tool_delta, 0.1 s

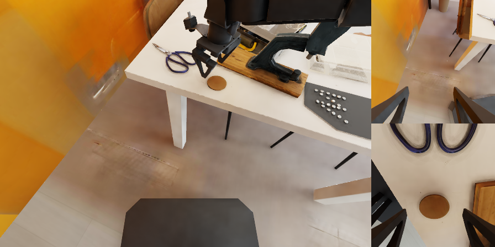R 80 331 381, -2 100 2, 65 0 76, 80. L -428 204 192, 13 67 73, 99 -1 -17, 64. Base. Camera 383, 0 87 50, 100 0 0

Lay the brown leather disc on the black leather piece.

R493500501499499499501 L500500500500500500500 B500500500
